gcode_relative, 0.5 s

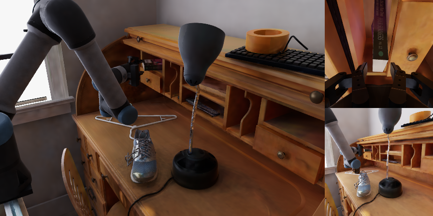R 639 299 272, 87 49 -4, -2 -4 -100, 44. Camera 68 -836 622, 48 78 -41, 85 -52 0

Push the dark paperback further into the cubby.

G91 G1 X-15.6 Y-6.3 Z6.8 A1.3 B-0.6 C-8.5 S43.6
